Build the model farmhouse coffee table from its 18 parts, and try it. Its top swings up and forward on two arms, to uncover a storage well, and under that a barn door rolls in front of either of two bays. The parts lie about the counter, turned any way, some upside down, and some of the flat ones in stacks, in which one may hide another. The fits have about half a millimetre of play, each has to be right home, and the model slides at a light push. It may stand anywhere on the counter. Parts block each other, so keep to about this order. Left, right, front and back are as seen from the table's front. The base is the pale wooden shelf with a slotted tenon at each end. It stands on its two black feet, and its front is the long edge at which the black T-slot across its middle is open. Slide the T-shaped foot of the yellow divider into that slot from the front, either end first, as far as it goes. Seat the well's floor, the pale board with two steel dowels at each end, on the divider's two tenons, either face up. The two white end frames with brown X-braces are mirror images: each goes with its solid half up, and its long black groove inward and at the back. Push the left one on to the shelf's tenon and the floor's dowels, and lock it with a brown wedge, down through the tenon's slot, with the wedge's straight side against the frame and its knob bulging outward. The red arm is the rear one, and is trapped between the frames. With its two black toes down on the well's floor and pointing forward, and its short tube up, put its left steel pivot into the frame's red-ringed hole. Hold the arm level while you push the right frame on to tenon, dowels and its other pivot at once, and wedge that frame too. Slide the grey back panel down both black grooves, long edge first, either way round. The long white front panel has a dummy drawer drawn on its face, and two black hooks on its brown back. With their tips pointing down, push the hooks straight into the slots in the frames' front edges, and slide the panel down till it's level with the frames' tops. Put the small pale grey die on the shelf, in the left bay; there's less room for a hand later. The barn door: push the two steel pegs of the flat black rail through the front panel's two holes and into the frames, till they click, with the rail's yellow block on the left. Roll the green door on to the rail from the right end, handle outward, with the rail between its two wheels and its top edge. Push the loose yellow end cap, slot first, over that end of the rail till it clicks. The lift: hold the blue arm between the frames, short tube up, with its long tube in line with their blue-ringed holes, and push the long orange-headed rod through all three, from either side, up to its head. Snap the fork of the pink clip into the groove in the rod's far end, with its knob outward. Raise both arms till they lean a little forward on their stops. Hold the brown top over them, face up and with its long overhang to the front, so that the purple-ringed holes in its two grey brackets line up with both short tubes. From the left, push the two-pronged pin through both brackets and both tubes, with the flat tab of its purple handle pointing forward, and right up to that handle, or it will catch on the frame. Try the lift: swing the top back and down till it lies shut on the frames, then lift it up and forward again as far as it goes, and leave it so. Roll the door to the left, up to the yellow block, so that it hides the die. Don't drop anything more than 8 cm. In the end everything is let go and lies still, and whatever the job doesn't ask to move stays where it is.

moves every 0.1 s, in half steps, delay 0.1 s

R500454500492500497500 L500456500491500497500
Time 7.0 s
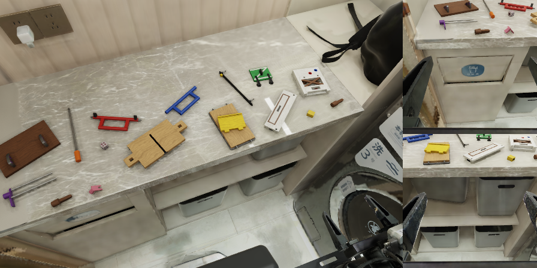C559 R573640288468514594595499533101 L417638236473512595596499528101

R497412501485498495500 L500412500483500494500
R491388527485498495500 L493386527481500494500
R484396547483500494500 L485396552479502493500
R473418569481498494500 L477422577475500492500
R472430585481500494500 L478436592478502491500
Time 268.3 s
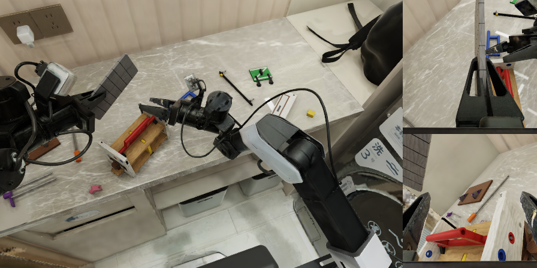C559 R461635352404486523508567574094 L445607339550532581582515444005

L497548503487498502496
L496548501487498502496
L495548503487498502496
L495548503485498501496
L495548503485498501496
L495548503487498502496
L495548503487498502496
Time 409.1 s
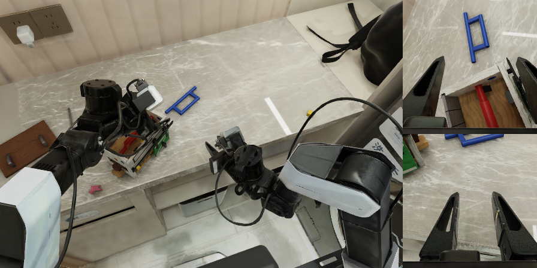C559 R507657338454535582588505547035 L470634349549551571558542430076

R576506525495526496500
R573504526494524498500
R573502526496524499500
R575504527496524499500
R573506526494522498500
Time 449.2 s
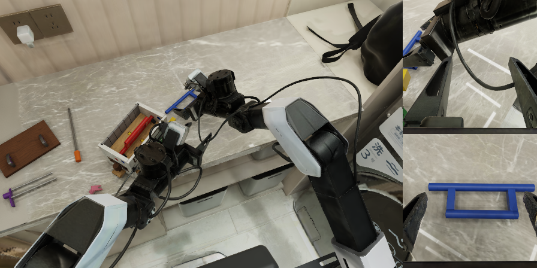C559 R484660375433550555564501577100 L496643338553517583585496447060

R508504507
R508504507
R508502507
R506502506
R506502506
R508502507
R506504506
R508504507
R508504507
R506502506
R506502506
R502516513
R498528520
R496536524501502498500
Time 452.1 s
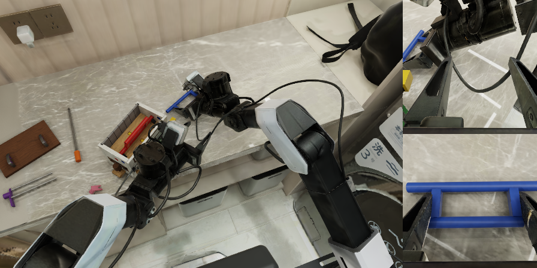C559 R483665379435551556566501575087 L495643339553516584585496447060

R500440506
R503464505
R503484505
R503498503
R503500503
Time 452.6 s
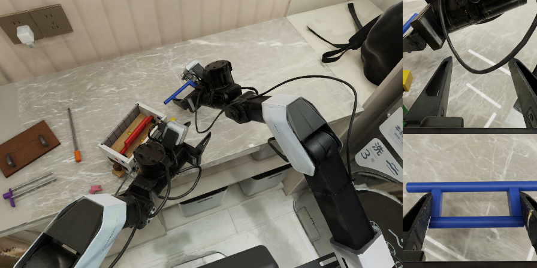C559 R483657380435550557566501575087 L495643339553516584585496447060

R503500503
R503500503
R503500503
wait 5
R518496483489496509490
R537490466480494517490
R552484458475496519490
R553480454475496519490
R553482448475496519490 L494506479499502502500
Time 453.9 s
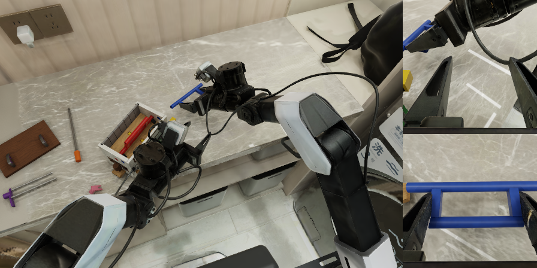C559 R490655371426550545561522576087 L495643339553516584585496447060

R555484449475496519490 L487512456499506504500
R551486454478496516490 L508518484498508506500
R542488463483498513490 L523520520498506506500
R530490472485498512490 L530518537501504504500
R521492482491498508490 L523522525
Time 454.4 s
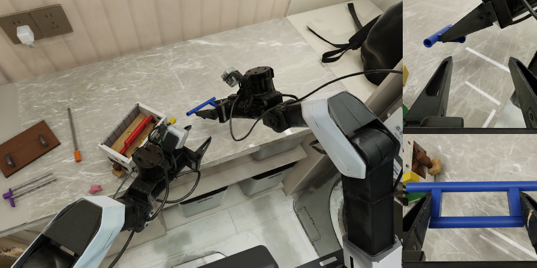C559 R500653360418547533554545571087 L497645338555518582583498444060

R520494485494498506490 L520512521
R516492484493498508490 L519506519499504502500
R516492489494500506490 L520502517
R514492490494500504490 L516506514
R511492491496498505490 L515508513
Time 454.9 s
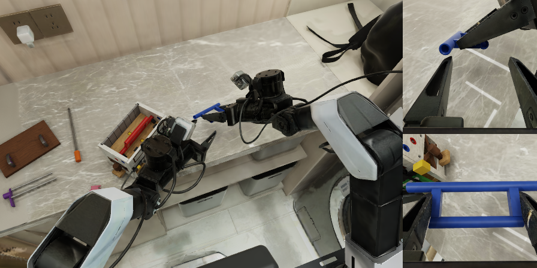C559 R504652356415545529551552568087 L499647343556519581582498443060

R511494491496498505490 L515506511
R511496493494500504490 L515504511
R511494491494500504490 L516504509499502502500
R508494496 L513504504
R504494499 L510504501
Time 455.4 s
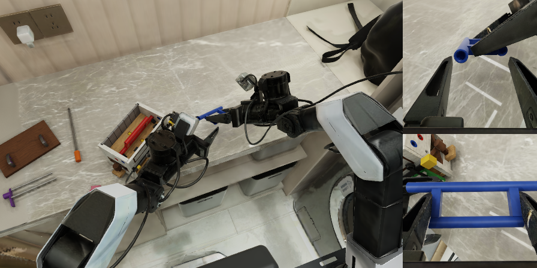C559 R506651354414543526549557566087 L501647346556519581582498443060

R500496500 L507504498
R500496500 L507504498
L507504498
L507504498
R500496500 L505502497
L505502497
L505502497
L505502497
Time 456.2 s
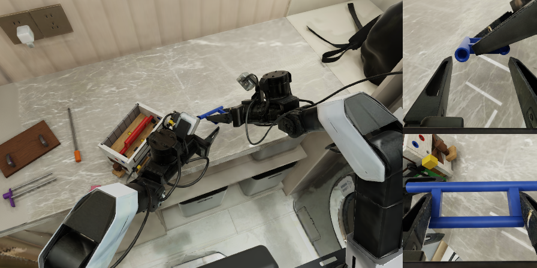C559 R506651354414543526548557566087 L502648346556519581582499443060

L505502497
L505502497
hold
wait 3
L506502508
L511504518
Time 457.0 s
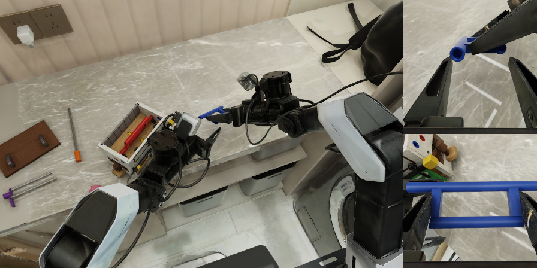C559 R506651354414543526548557566087 L502648346556520580582499443060

L515508524
L515508524
L514506521
L513504517
L507502511
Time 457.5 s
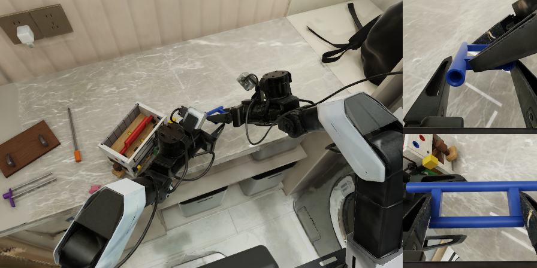C559 R506651354414543526548557566087 L506649351557520580582499442060

L506502508
L507502511
L508502513
L508504513
L505504510
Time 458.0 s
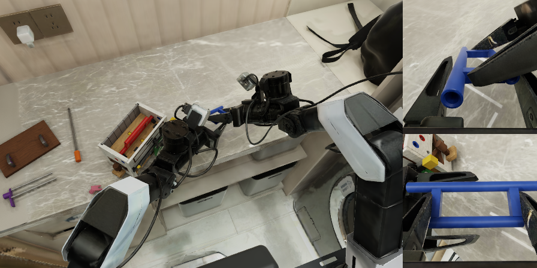C559 R506651354414543526548557566087 L508650354557520580582499442060

L503502505
hold
L500498500500498500460
L500498500500498500460
L500498500500500500460
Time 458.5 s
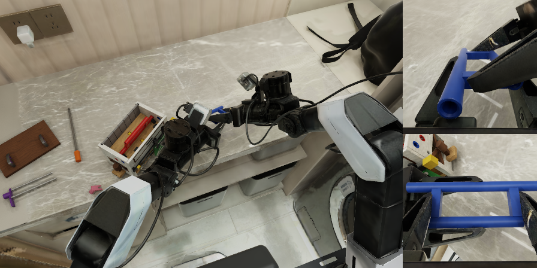C559 R506651354413543526548557567087 L508650354556520580582499443048

L499498502500500500460
L499500502498500499460
hold
hold
hold
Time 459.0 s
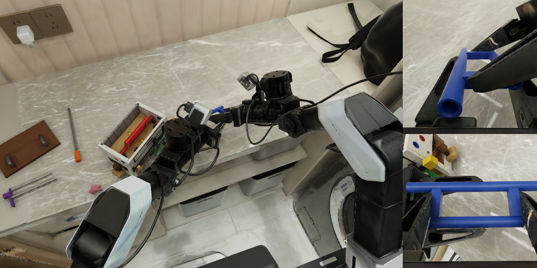C559 R506651354413543526548557566087 L508650354557520580582499442048

hold
R498500499500500500514
R496500499501500498511
R498500499501500498508
hold
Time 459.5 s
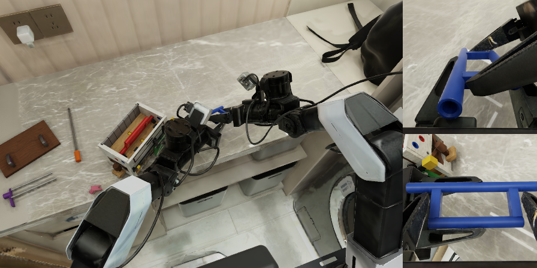C559 R506651354414543526549557566097 L508650354557520580582499442048

hold
hold
R521490492
R545480485
R553474486504496499500
R547476490509494497500
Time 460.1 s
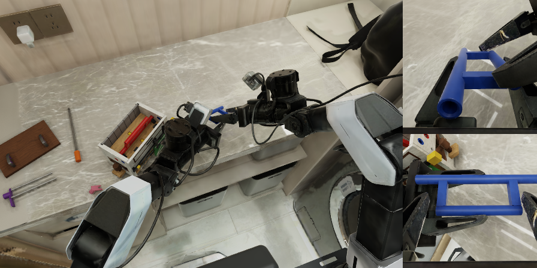C559 R512647352413543525547556568097 L508650354557520580582499442048

R530480493519490494500 L482476492499506504490
R516480495526484492500 L465452484497514509490
R505488497516490495500 L465454493500508506490
R504488501514492496500 L458444494503508503490
R503488499521486494500 L458454482497516508490
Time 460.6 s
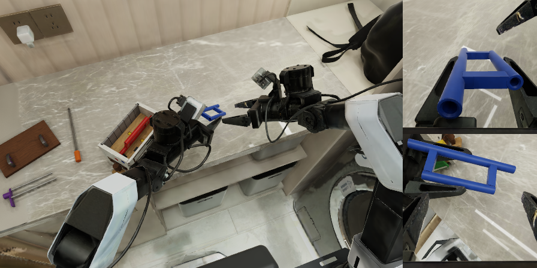C559 R515644350413544523542540581097 L504642352563523574576501435048

R503488499519488494500 L456464481495514509490
R501486496519488494500 L446454484498512506490
R497486495521486492500 L444450477499516504490
R496486494518488496500 L447460481499512504490
R495486496519488494500 L441464481497512501490
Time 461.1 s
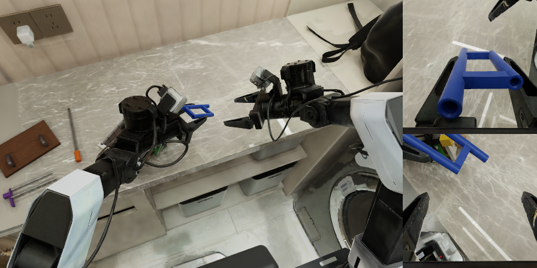C559 R515640350413545522534522591097 L492634347571530564566502425048

R496488494521486492500 L439468474497518501490
R493488496519488494500 L439472480497514501490
R493488496519488494500 L439480482498514499490
R491488495519486494500 L446490478499518497490
R491488495517488493500 L447496482499514497490
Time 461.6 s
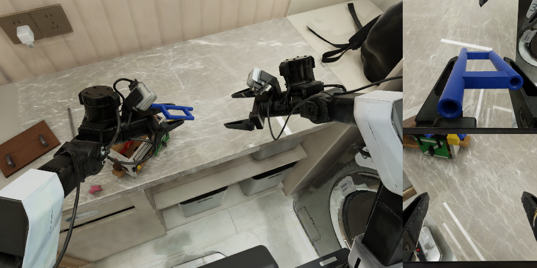C559 R514638348414547519523502597097 L480629340581530550552499415048

R495492496510494495500 L463498490499508497490
R491490495516490495500 L484498497
R486486491526482492500 L496498501
R482484490526480492500
R484484492523484493500
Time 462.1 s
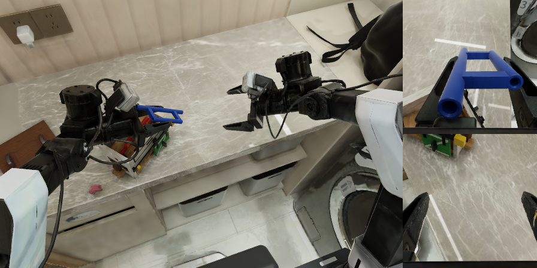C559 R511635347415549518511483598097 L475629339583530547550498413048

R487488494519488494500
R487490494516490495500
R487492494515490494500
R487492494515488494500
R489492494515490494500
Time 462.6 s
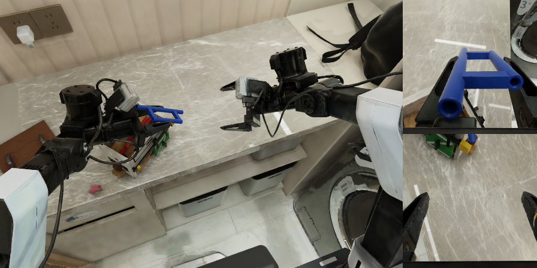C559 R509632345416551517499467595097 L476629339583530547549498413048

R492496497508496496500
R496500499
hold
hold
hold
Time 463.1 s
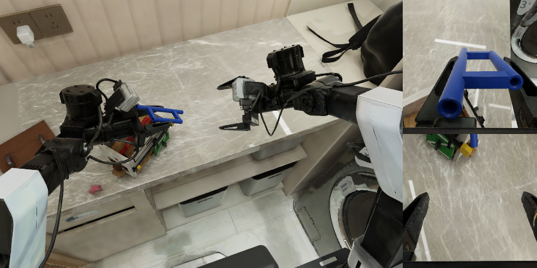C559 R508631345416552517497464593097 L476629339583530547549498413048

hold
R491498497512490496500
R480494491524482491500
R472488489528480490500
R472490489528480490500
R472488489528480490500
R472490489528480490500
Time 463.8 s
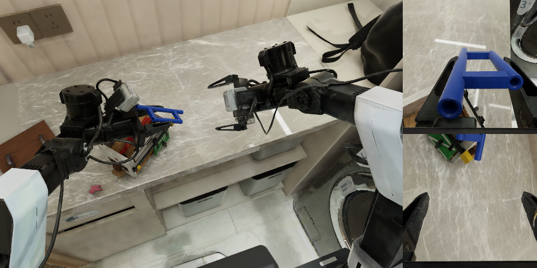C559 R502629343418555517478443579097 L476629339583530547549498413048

R470490488528480490500
R470490488529480489500
R470492488529478489500
R470490490528478490500
R472494491528480490500
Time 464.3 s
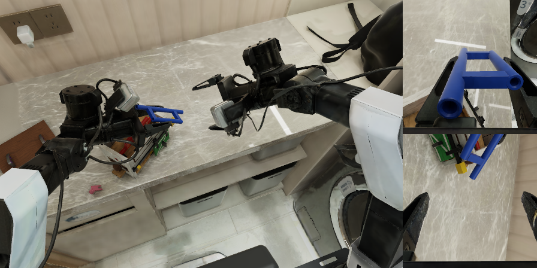C559 R496626341421558518459427555097 L476629339583530547549498413048

R472494491528480490500
R472494489528480490500
R472494489528480490500
R472496489528480490500
R472498491528480490500
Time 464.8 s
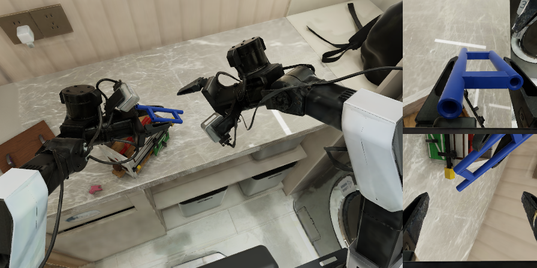C559 R489624338423560520444421524097 L476629339583530547549498413048

R474500489529480489500
R476500490529480489500
R476500490528480490500
R478502491526480492500
R485502495516488495500
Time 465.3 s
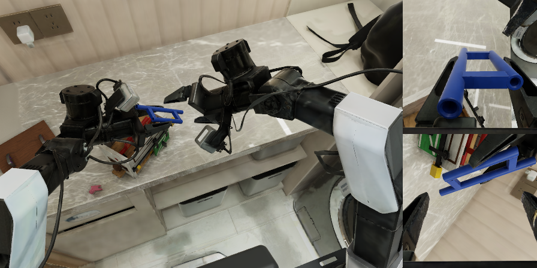C559 R484623336425562523435424492097 L476629339583530547549498413048

R487502496516490495500
R487500496521486492500
R485500495518488496500
R487504496521486494500
R487506496526482492500
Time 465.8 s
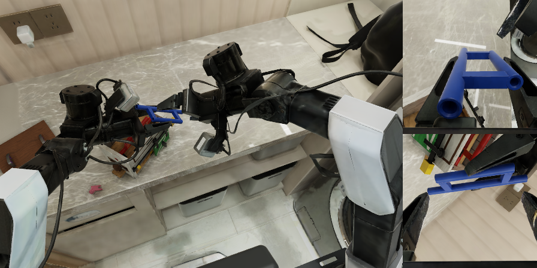C559 R481623335426562525433431472097 L476629339583530547549498413048

R489506494516488495500
R494504498505496497500
R498504499
R497504501
R498504499
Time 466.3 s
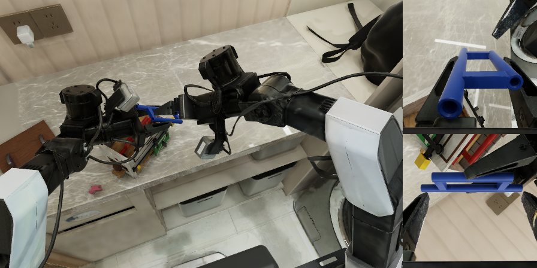C559 R480624335426562526433435464097 L476629339583530547549498413048

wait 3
R491510503
R485516506497500501500
R483520507
R485514506
R485508506
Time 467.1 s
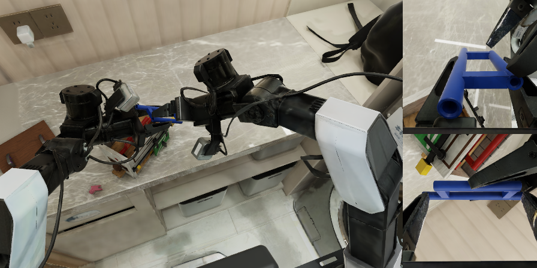C559 R478627336427563525432436464097 L476629339583530547549498413048

R486506504
R486508504
R486510504
R492506506
R497500503
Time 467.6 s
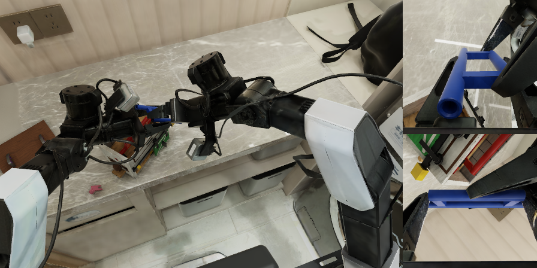C559 R475629336426563525433436464097 L476629339583530547549498413048

R497498501500502500460
R499498502500502500460
R499498502500502500460
R499498502500500500460
R499498502499500502460
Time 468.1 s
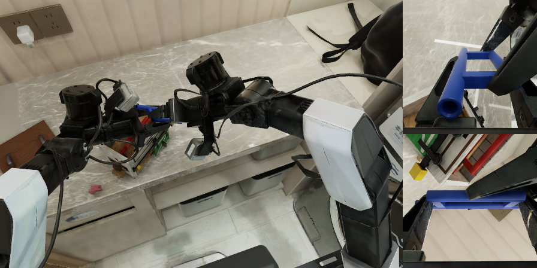C559 R475629336426563525433436464087 L475629339584530546549498413048

hold
hold
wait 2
L501502498500500500514
L501502498498500499511
L501500498498500499508
